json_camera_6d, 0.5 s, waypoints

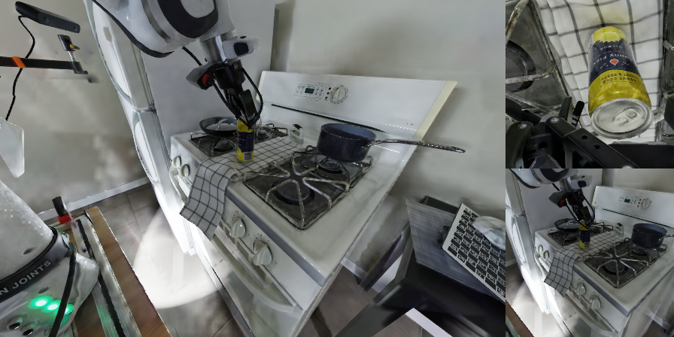R -22 -142 502, 27 72 64, -46 -49 75, 87. Camera 282, 4 -85 -53
{"arm": {"position": [-0.022, -0.142, 0.502], "rotation": [-0.848, 0.493, -0.196, -0.455, -0.486, 0.746], "gripper": 0.087}}

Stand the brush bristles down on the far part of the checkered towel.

{"arm": {"position": [0.030, -0.213, 0.536], "rotation": [-0.521, 0.660, -0.541, -0.807, -0.175, 0.564], "gripper": 0.068}}
